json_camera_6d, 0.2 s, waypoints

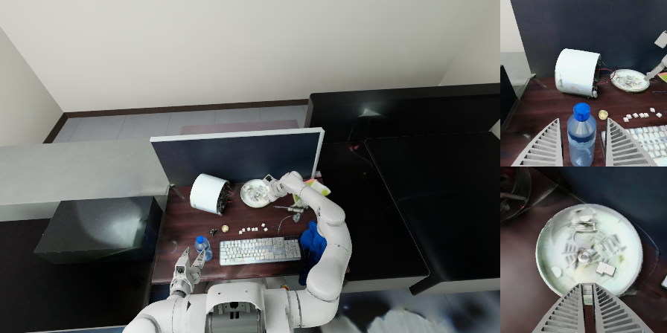R 98 187 1486, -26 33 91, 71 -57 41, 13. L -242 379 1106, 4 -34 94, 100 1 -4, 61. Camera 1339, -3 -65 -76
{"right": {"position": [0.098, 0.187, 1.486], "rotation": [-0.651, -0.754, 0.087, 0.713, -0.568, 0.411], "gripper": 0.013}, "left": {"position": [-0.242, 0.379, 1.106], "rotation": [-0.008, -0.941, -0.337, 0.999, 0.007, -0.044], "gripper": 0.061}}

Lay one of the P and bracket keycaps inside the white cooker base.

{"right": {"position": [0.081, 0.182, 1.521], "rotation": [-0.558, -0.826, 0.073, 0.780, -0.493, 0.386], "gripper": 0.008}, "left": {"position": [-0.242, 0.379, 1.106], "rotation": [-0.008, -0.941, -0.337, 0.999, 0.007, -0.043], "gripper": 0.062}}
